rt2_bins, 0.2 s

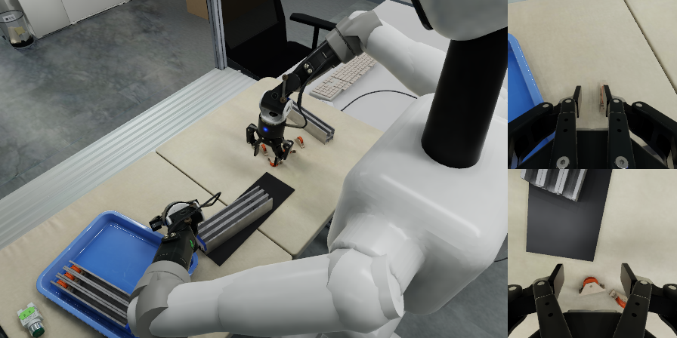R 432 -160 96, 7 5 -100, 98 18 8, 66. L 527 147 57, 66 -21 -72, -30 -95 0, 30. Camera -22 428 881, 43 -50 -75, -76 -65 0

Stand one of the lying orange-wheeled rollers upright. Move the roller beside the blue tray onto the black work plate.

0 132 111 128 110 126 134 69 129 116 125 128 126 121 169
